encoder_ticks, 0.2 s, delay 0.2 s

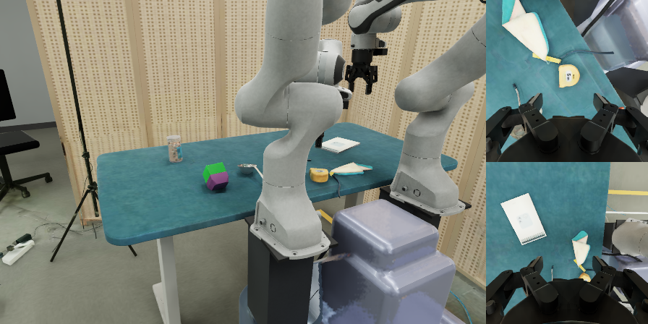R joints 0 -39 0 -154 -1 111 44, 317 -255 285, -6 -1 -100, -100 -2 6, 85. L joints -29 -26 -25 -167 -16 143 40, 213 -8 145, 3 1 -100, -82 57 -2, 85. Camera -679 653 500, 86 -36 -37, -39 -92 0
2048,1600,2047,291,2038,3315,2547,85,1714,1752,1760,151,1868,3670,2503,85

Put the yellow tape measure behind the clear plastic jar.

2048,1600,2047,291,2038,3315,2547,85,1716,1897,1726,150,1881,3805,2506,85
